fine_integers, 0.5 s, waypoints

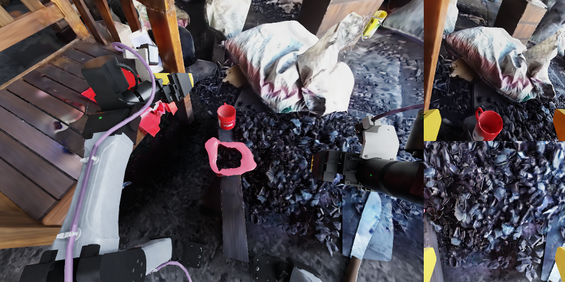R 269 -234 319, 47 -1 -88, -2 -100 0, 93. L 452 199 390, 85 -47 -21, -38 -85 36, 89. Camera 102 21 700, 45 14 -88, 16 -98 -7
26901,-23382,31922,30437,-328,7547,9300,45240,19890,39034,20910,-1322,15307,8944

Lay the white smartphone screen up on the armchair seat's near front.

26896,-23378,31929,30438,-332,7550,9300,50527,39049,40263,18874,746,16150,8978
